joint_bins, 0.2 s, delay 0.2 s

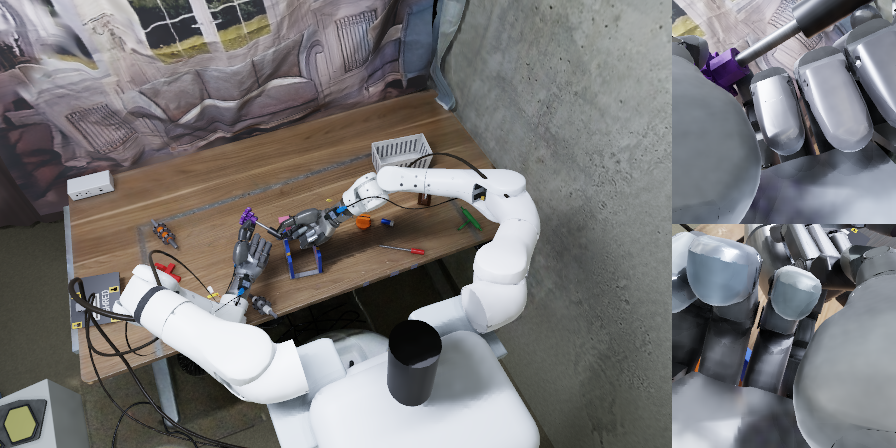R joints 13 -50 -89 -101 122 -34 -7, 471 95 205, -16 98 13, 4 -13 99, 14, tips -45 -154 229, -45 -177 229, -8 -128 156, 13 -124 144, 20 -139 139. L joints -30 40 158 -108 168 -45 -75, 523 153 223, 41 -48 78, 55 -55 -63, 25, tips -52 154 224, -51 187 224, -16 144 139, 0 148 130, 17 150 127. Camera -195 170 1238, 52 -19 -83, -34 -94 0

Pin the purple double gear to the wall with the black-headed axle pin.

129 130 128 130 128 128 128 0 128 128 128 128 128 128 128 128 128 128 128 128 128 128 128 128 128 128 128 128 128 128 0 128 128 128 128 128 128 128 128 128 128 128 128 128 128 128
